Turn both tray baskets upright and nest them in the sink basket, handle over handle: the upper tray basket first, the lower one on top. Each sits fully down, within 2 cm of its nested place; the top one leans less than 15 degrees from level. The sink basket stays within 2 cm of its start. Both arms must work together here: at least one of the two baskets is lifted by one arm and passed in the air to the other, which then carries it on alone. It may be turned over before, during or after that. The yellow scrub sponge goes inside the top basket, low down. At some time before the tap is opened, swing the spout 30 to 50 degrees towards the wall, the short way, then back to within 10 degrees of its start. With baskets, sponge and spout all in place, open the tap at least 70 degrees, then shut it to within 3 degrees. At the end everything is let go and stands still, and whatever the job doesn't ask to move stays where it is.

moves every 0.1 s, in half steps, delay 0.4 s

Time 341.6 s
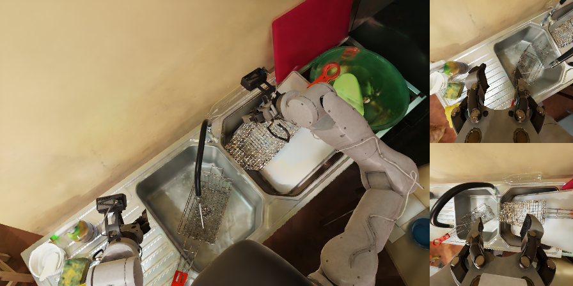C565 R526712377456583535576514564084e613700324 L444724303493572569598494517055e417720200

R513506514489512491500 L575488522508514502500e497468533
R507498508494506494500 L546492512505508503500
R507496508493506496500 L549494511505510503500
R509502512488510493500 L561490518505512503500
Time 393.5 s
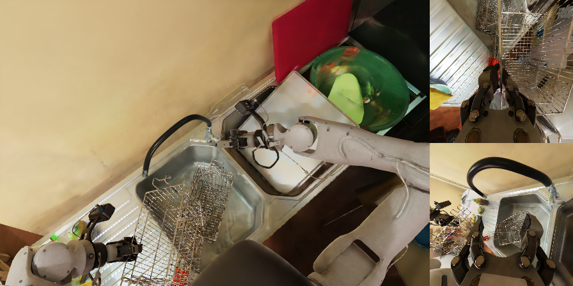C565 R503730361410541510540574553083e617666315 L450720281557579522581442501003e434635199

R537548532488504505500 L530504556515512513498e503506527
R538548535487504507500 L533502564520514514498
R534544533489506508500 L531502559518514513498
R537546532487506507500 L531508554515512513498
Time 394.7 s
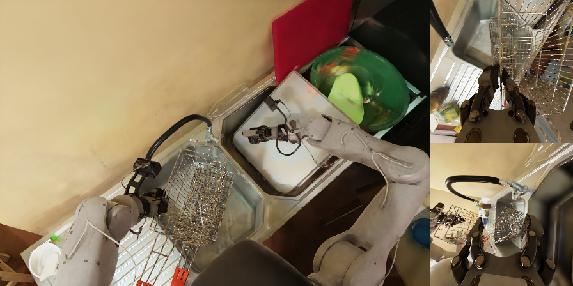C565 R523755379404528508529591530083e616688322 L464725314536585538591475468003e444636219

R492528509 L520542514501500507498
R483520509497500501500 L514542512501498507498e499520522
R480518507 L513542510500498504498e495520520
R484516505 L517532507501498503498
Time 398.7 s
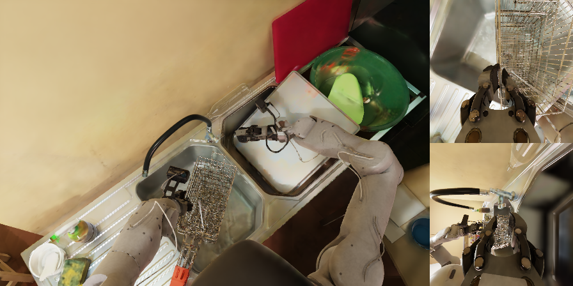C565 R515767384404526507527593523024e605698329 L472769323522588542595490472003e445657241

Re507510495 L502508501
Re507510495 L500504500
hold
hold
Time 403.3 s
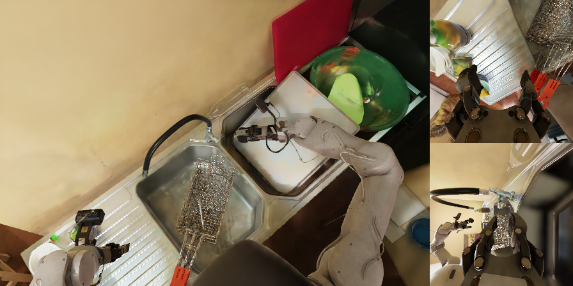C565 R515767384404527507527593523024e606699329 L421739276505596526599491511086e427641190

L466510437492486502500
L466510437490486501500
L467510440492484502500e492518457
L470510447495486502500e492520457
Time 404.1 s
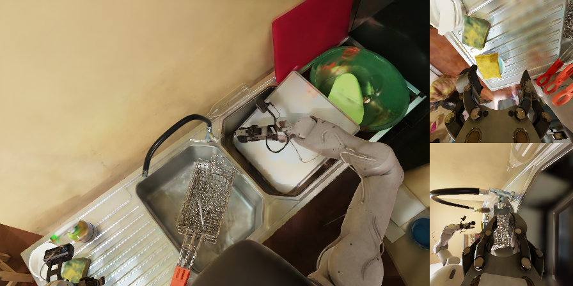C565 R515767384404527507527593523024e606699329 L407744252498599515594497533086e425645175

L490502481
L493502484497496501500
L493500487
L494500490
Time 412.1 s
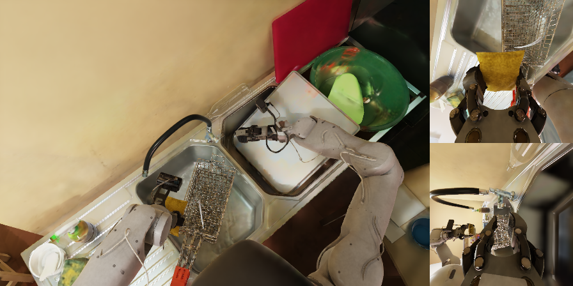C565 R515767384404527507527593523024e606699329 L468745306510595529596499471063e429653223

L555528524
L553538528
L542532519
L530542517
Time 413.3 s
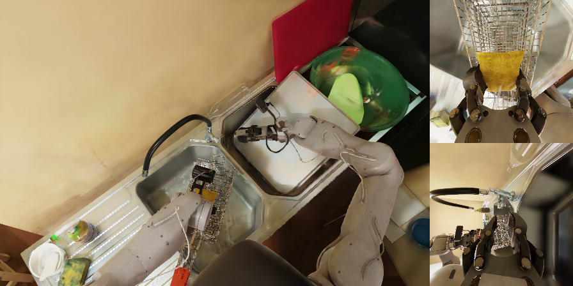C565 R515767384404527507527593523024e606699329 L487767318508596527596500471063e441669243

L504556505492500502490
L502554508492500502490e518554517
L504552505492500502490e517556514
L507538504494500499490
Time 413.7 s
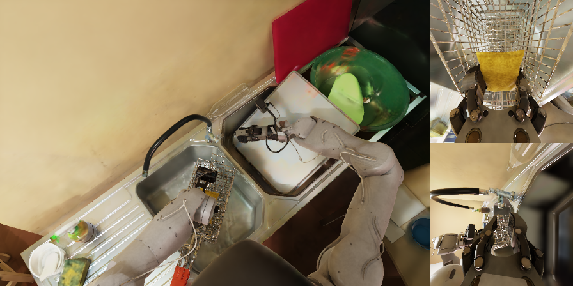C565 R515767384404527507527593523024e606699329 L489779320508597522596499471063e445678248

L507528504496500500490
L503524504495500502490
L503524502
L501520503
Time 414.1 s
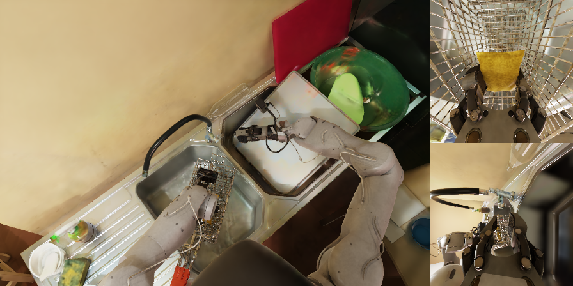C565 R515767384404527507527593523024e606699329 L489788321506598517596499471063e449686251

L500516500497500501490e503528499
L502514501e504528500
L506514501497498498490
L501514503
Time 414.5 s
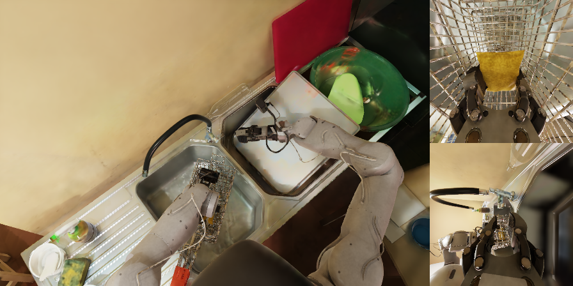C565 R515767384404527507527593523024e606699329 L489792322506599515596499471063e451691253

L503510502
L502506501
hold
hold
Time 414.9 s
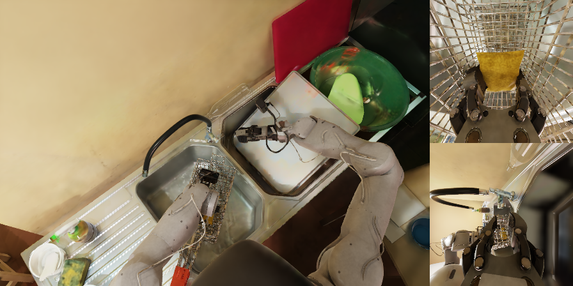C565 R515767384404527507527593523024e606699329 L489795322505599513596499472063e452694253

hold
hold
L501500498499502502525
L501500498499502502525
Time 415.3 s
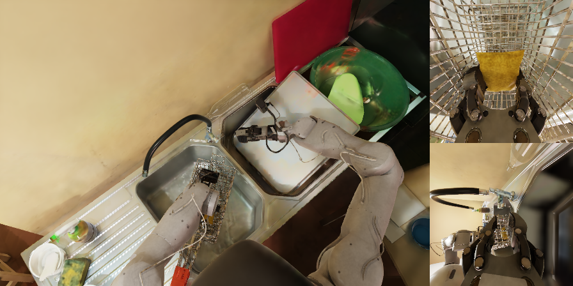C565 R515767384404527507527593523024e606699329 L490795322505599513596499472063e453695253

L500500500500500500521
L499498502500500500505
hold
hold
hold
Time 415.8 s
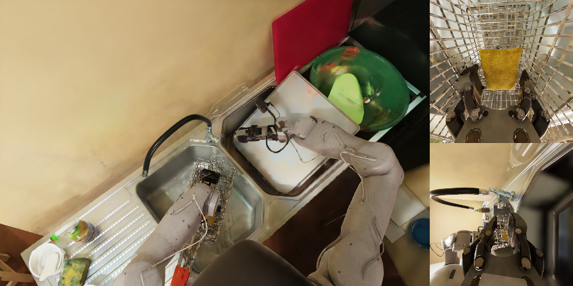C565 R515767384404527507527593523024e606699329 L490796322505599513596499471085e453695253

L499476497503500499500
L498454495508500498500
L496426495514500496500
L495410493515500497500
L492400491518500496500e436452459
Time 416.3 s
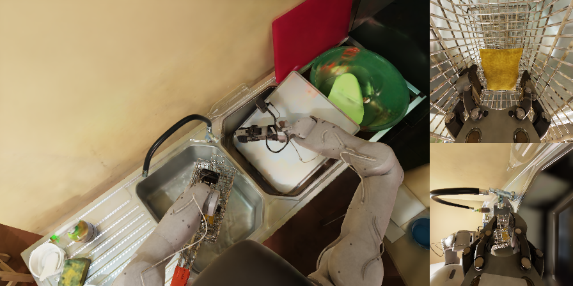C565 R515767384404527507527593523024e606699329 L490794321505599513596499471086e451693252

L487398486517500494500e433460451
L480396482517500494500
L476394482519502495500
L467396489519502495500
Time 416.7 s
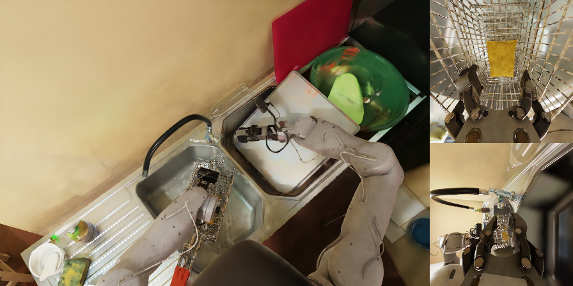C565 R515767384404527507527593523024e606699329 L489778320506597523596501471086e442683247

L459398495519502495500
L449404513519504495500e452486439
L442408525517506494500e460498445
L437416534517506491500
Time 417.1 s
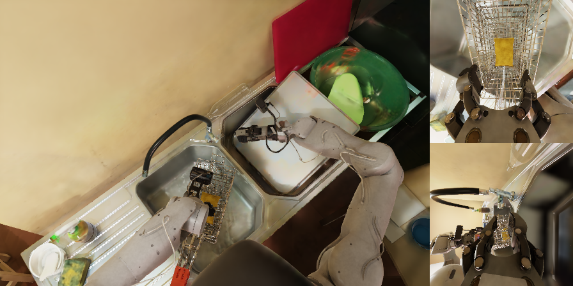C565 R515767384404527507527593523024e606699329 L484758316511593535595500470086e430675236

L431418541517508494500
L423416546517506494500
L423416546517506494500
L430426548516506495500
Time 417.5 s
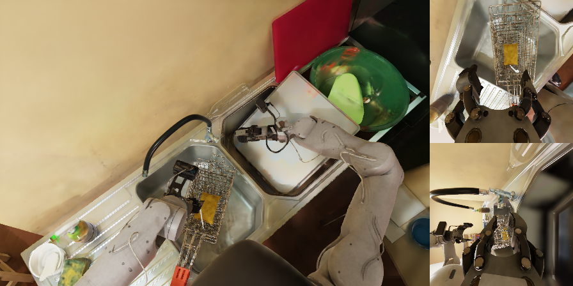C565 R515767384404527507527593523024e606699329 L473740320517588545594499465086e422671225

L434434548515506494500e496512500
L452460553512504495500e504522518
L468488558507502495500
L494522559
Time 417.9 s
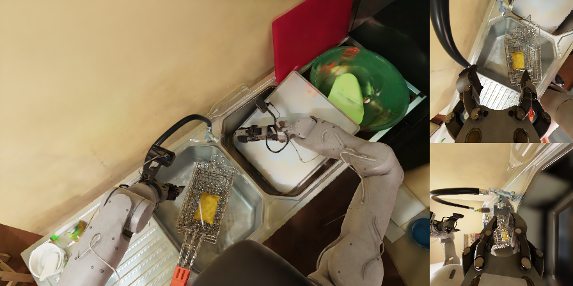C565 R515767384404527507527593523024e606699329 L459725329524581553591500458086e420671221

L504536562
L515540547
L518534533
L520520514
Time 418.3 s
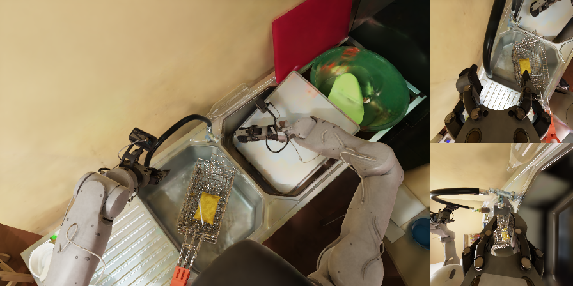C565 R515767384404527507527593523024e606699329 L452720340527577557590501456086e422674226

L524512502
L527506492
L533506486
L540502479500498500500
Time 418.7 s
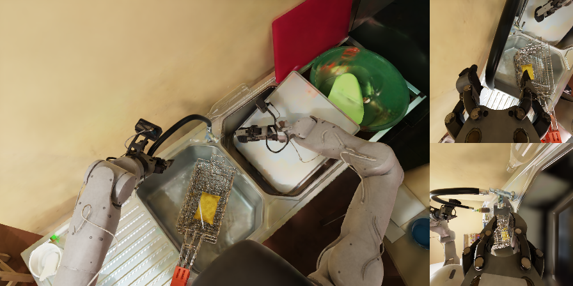C565 R515767384404527507527593523024e606699329 L455726347528577557590500456086e426676232

L541500472
L552498465500498500500e485508482
L556498462501496498500e485512482
L565498463501496498500
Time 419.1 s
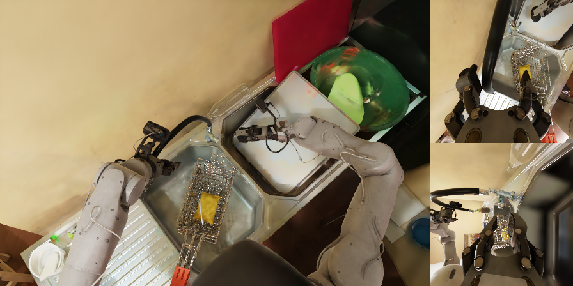C565 R515767384404527507527593523024e606699329 L461727345526578557591500458086e426677232

L564500465500496500500
L565500470500496500500
L563498474
L567498478501498498500
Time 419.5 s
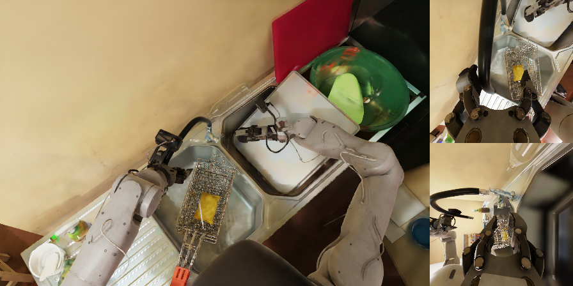C565 R515767384404527507527593523024e606699329 L471727338524578558592501461086e424677229

L567498483501496498500
L563496485e514510520
L557496484500500500500e514510520
L538490482
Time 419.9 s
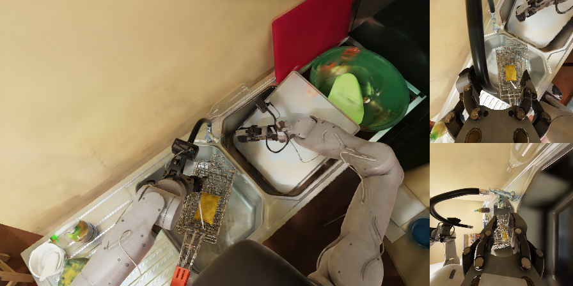C565 R515767384404527507527593523024e606699329 L482727333522578559594501465086e424676230

L521484480500500500500
L489466478
L469452473
L448438471
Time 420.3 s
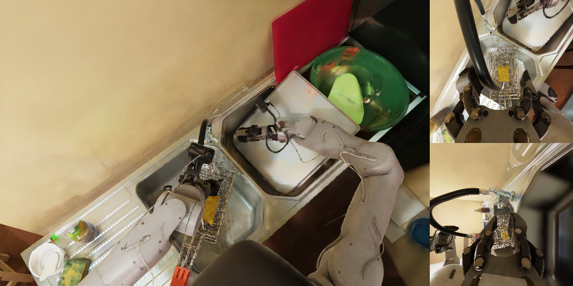C565 R515767384404527507527593523024e606699329 L492727330521578560594501467086e426676232

L441432467
L438430467
L442434469e475494451
L467460481e485502473
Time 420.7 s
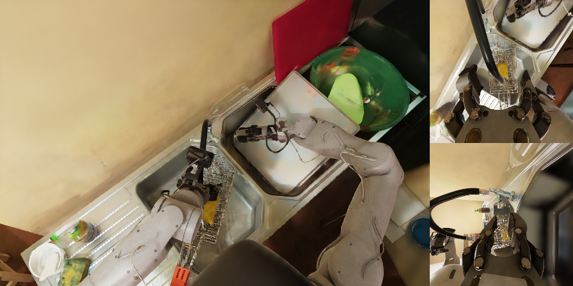C565 R515767384404527507527593523024e606699329 L487719324521578559594500467086e423674227

L490484497
hold
hold
hold
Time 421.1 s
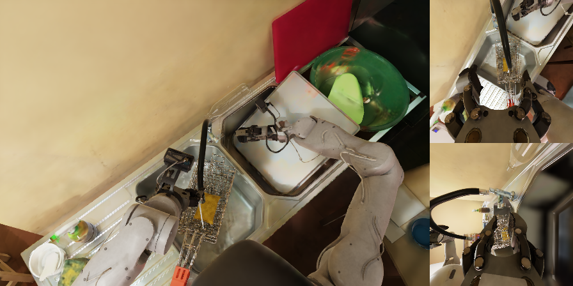C565 R515767384404527507527593523024e606699329 L476707319520577560595501468086e418671218

R488504500
R477508501
R459512500
R450514499
R450508499503498499500
R455504498
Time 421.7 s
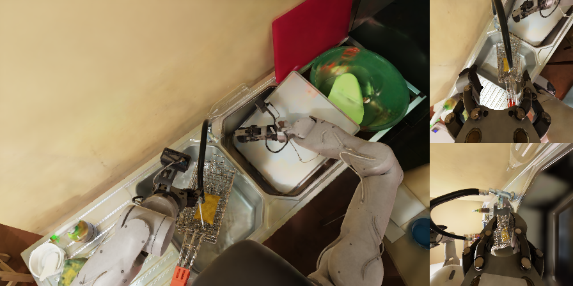C565 R514768385404527507528593523024e604699330 L477707319520577560595501467086e418671218

R468488496507500492500e503496499
R480478491510500487500e523484492
R485464494515500486500
R485468494520500481500
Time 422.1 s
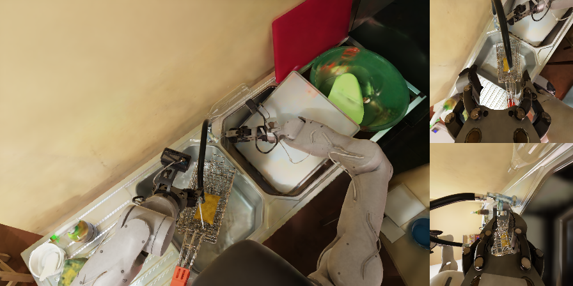C565 R505770385404527507528593524024e600699331 L477707319520577560594501467086e418671218

R484472491521498480500
R484474488521498480500
R484480488521498480500
R484482488521498480500
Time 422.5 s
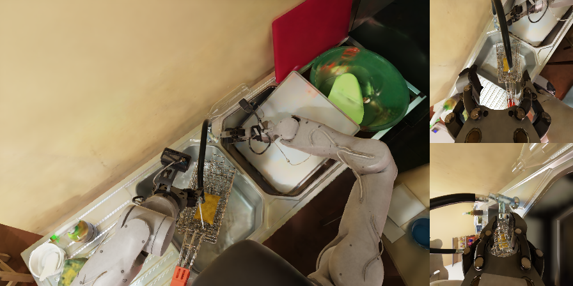C565 R502768384409540511541585533024e603696330 L477707319520577560594501467086e418671218

R485486489522498478500
R485486489522498478500
R484488488521498480500e501494498
R484490488521498480500e497496501
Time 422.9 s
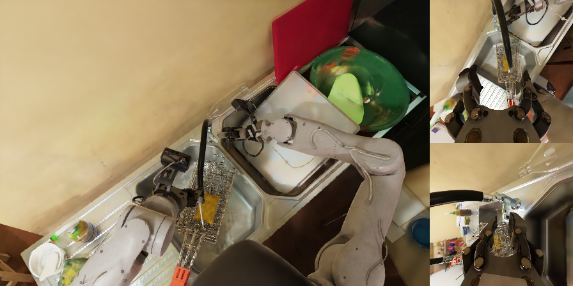C565 R500765382417553517555571545024e605692329 L477707319520577560594501467086e418671218

R487492490511498488500
R488494489511498488500
R489496491518500480500
R488496489512498486500
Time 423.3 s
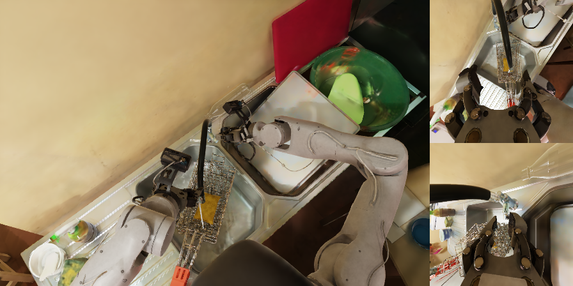C565 R498764381427563526565553554024e605689329 L477707319520577560594501467086e418671218

R486496488510496490500
R491498492514498483500
R491498492510498490500
R491496495
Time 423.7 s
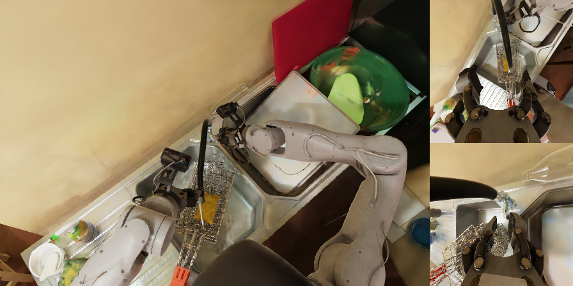C565 R497764380434568532570541558024e604688330 L477707319520577560594501467086e418671218

R497498498
hold
hold
hold
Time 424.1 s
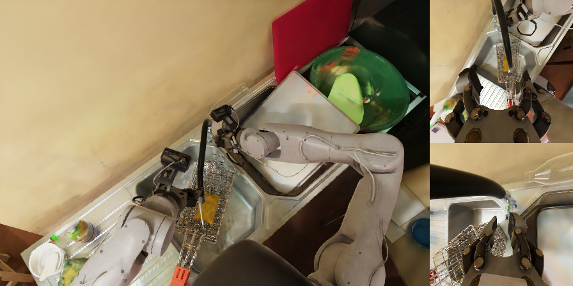C565 R496764379438570536573532561024e601686330 L477707319520577560594501467086e418671218

R502498501
R505496503498500499500
R508496507
R510498510
R512502511
R512504511499500502500
R512502511
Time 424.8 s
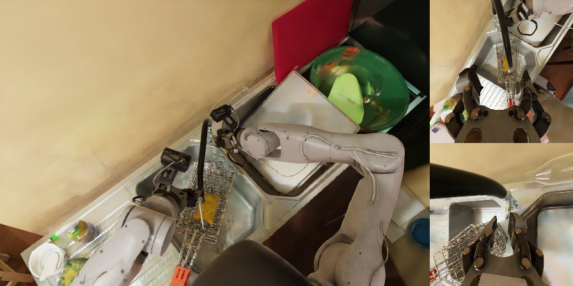C565 R496763379438570535572533561024e602686330 L477707319520577560594501467086e418671218

R515506511496502503500
R513508510
R513510510495502504500
R510508506
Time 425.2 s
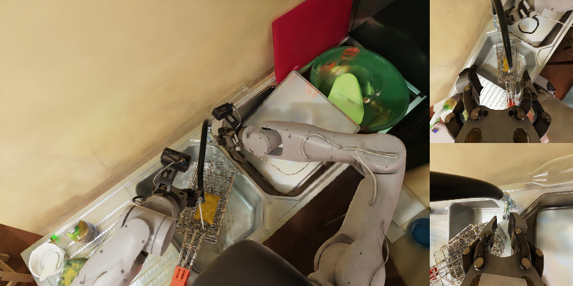C565 R498763380437570535571534561024e603686330 L477707319520577560594501467086e418671218

R512510507494502503500
R509510508492502507500
R513510510491502508500
R515512511490502510500
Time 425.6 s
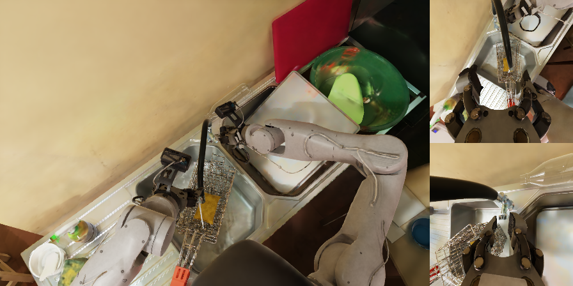C565 R499764382435569533570537561024e604687329 L477707319520577560594501467086e418671218

R516514512490502510500
R516514512490504510500
R515514511488504509500
R513514510488502509500
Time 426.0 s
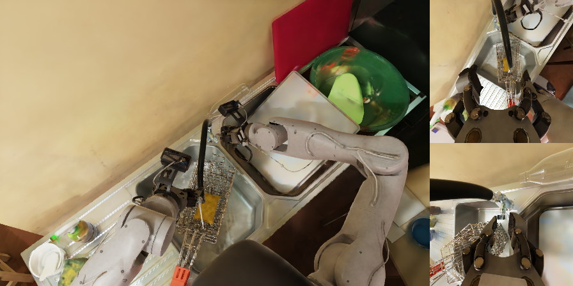C565 R500764382430566529567546559024e605689329 L477707319520577560594501467086e418671218

R515514511490502510500
R511512509494502506500
R512514507492502507500
R509512505490502510500
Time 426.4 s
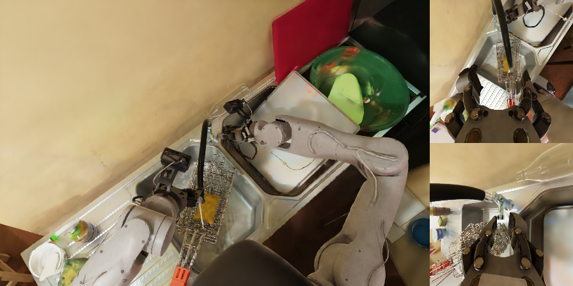C565 R501766383425562524563555555024e606690329 L477707319520577560594501467086e418671218

R509516508489502512500
R508512507492502507500
R509514505492502507500
R505514503490500510500
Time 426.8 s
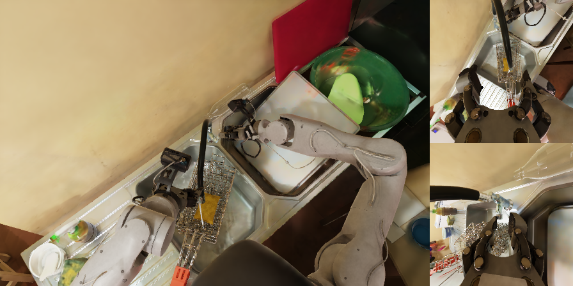C565 R502767384421557521559563551024e606692329 L477707319520577560594501467086e418671218

R509518505487500511500
R507516504492502507500e497518501
R505516503492502507500e497520501
R505516503489502512500
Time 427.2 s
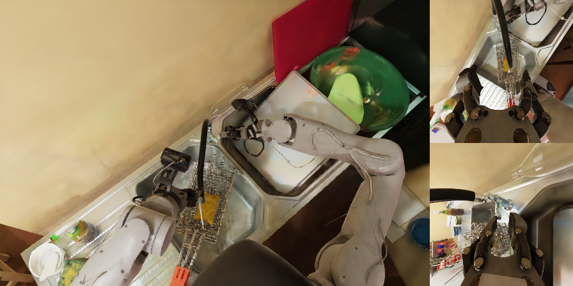C565 R503769385416552517553571546024e605694329 L477707319520577560594501467086e418671218

R507520504486502513500
R505522503488502509500
R504522500491500508500
R504518500492500507500
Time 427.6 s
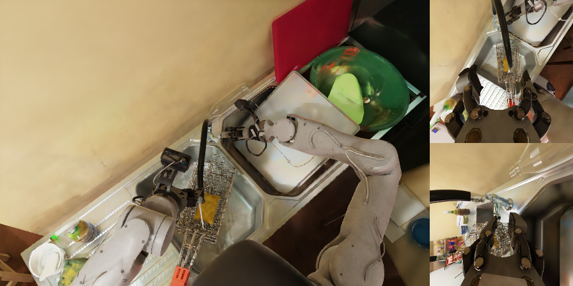C565 R503770385412545514547578541024e604697330 L477707319520577560594501467086e418671218

R503518499494500503500
R501518498495500502500
R501516498
R500500500500500500500
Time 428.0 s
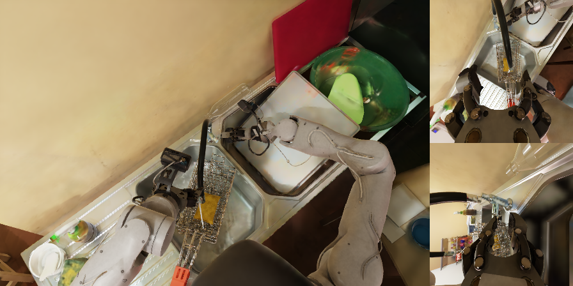C565 R503773385409539511540584535024e601700331 L477707319520577560594501467086e418671218

hold
hold
hold
hold
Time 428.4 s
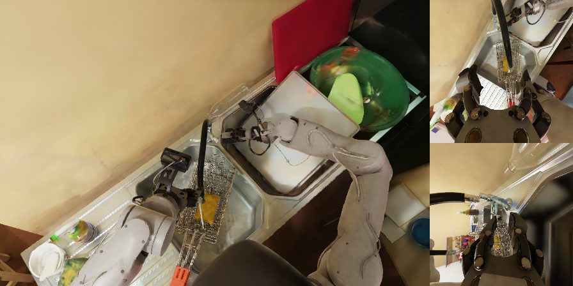C565 R503773385408537510538586534025e600701331 L477707319520577560594501467086e418671218

R507498499
R512496500
R528488500
R536484497
R530486501
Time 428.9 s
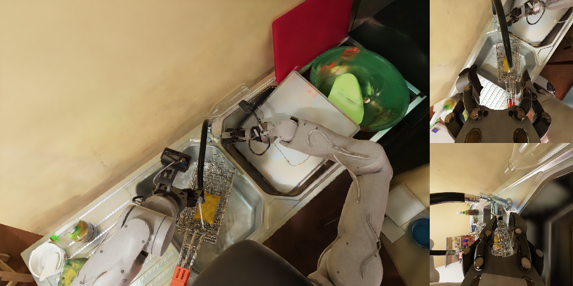C565 R503773385408538510539586534024e601700331 L477707319520577560594501467086e418671218

R524488502495502504500
R522490501493500508500
R524492502493502508500
R520496502494502506500
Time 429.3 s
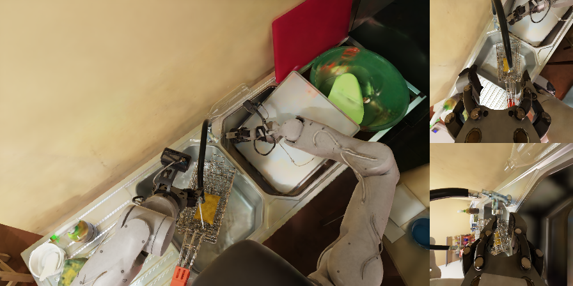C565 R509771385408538510539586534024e605700329 L477707319520577560594501467086e418671218

R512496502
R511496504494502506500
R512494502492502509500
R515498502492502509500
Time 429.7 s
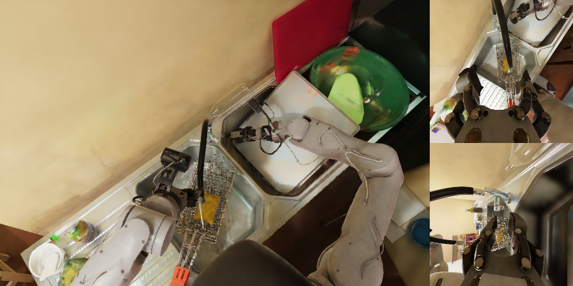C565 R512769384406534508535589530024e607700328 L477707319520577560594501467086e418671218

R514498503491502508500
R511498504493500505500
R505500503
hold
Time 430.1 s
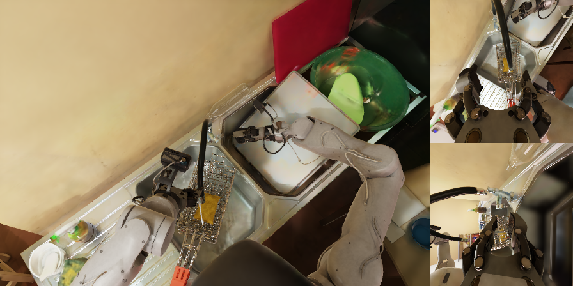C565 R514768384404529507530592526024e607701328 L477707319520577560594501467086e418671218

hold
hold
hold
hold
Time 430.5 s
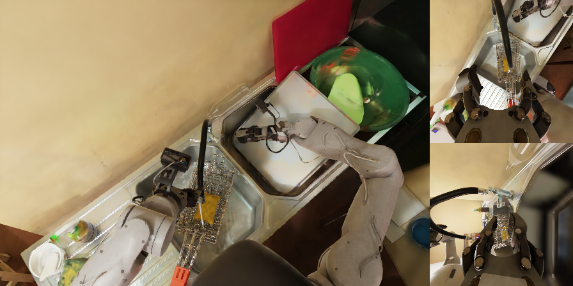C565 R515768384404527506528593523024e607701328 L477707319520577560594501467086e418671218

hold
hold
hold
hold
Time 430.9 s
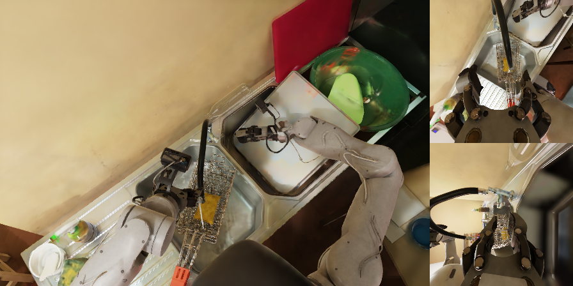C565 R515768384404527506528593523024e607701328 L477707319520577560594501467086e418671218

hold
hold
hold
hold
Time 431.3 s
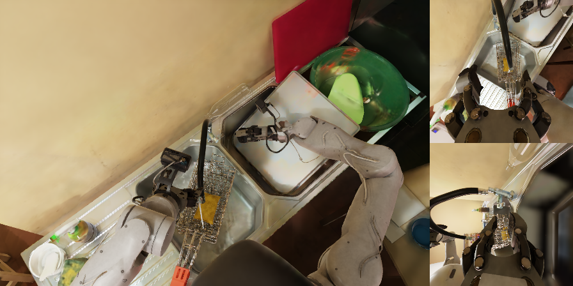C565 R515768384404527506528593523024e607701328 L477707319520577560594501467086e418671218

hold
